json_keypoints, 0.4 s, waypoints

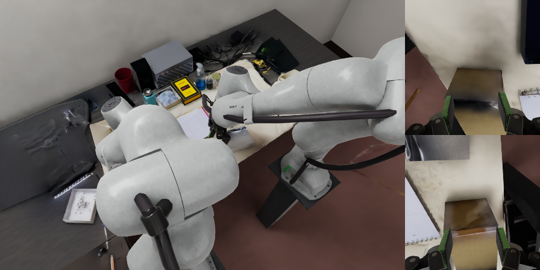R 254 -32 135, -7 25 -96, -97 22 13, 60. L 314 208 124, -22 -15 -96, 92 -36 -16, 60. Camera -152 310 1056, 43 -30 -85, -57 -82 0
{"right": {"points": [262.5, -62.6, 250.7, 292.1, -40.7, 129.8, 215.0, -23.5, 140.3]}, "left": {"points": [340.7, 226.0, 239.5, 351.0, 194.2, 117.5, 277.2, 222.8, 130.1]}}

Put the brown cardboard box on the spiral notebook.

{"right": {"points": [264.2, -57.9, 251.0, 293.9, -35.2, 130.2, 217.3, -16.5, 141.1]}, "left": {"points": [326.4, 226.1, 248.7, 337.8, 189.5, 128.1, 264.0, 219.7, 138.7]}}
